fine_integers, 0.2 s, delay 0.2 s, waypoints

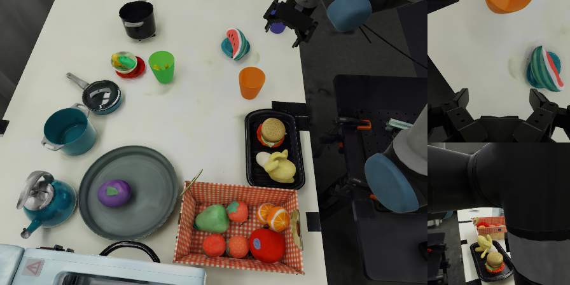R 337 -419 118, 18 -14 -97, 89 -39 22, 85. Camera 499 274 750, 2 -46 -89, -100 -7 1
33652,-41945,11811,24543,15915,1062,8470

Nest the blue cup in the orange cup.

33112,-44737,11677,23196,16732,-844,8498
